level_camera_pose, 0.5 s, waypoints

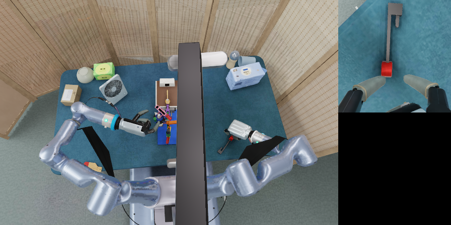R 346 1184 334, -7 100 -3, -83 -4 56, 25, tips 3 74 131, 5 124 138, -7 87 84, -25 86 81, -44 91 80. L -78 879 332, 69 23 68, 70 3 -72, 62, tips -1 54 138, 0 136 146, 11 83 87, 29 84 82, 48 90 80. Camera 1253, 0 93 37, 100 1 0
R586796333493600497417496556025t500500500i500500500m500500500r500500500l500500500 L480720333569523568570503428062t500500500i500500500m500500500r500500500l500500500

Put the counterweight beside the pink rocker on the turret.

R590801334496600495418500557032 L480720333569523569570503429069t500501500
